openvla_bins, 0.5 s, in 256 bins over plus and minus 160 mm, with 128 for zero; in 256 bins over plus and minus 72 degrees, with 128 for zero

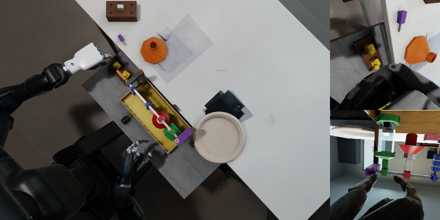R -56 137 970, 84 -49 22, -53 -84 15, 30, tips -12 84 178, -16 134 188, -23 87 125, -40 84 125, -57 84 116. L -234 -204 1045, 54 -1 84, 74 -47 -48, 29, tips 21 96 169, 22 149 175, 26 104 118, 46 107 114, 62 108 107. Camera 1102, 0 -10 -100

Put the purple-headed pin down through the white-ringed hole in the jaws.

128 128 128 128 128 128 99 128 128 128 128 128 128 128 128 128 128 128 128 128 128 128 143 59 171 109 96 126 95 128 128 128 128 128 128 128 128 128 128 128 128 128 128 128
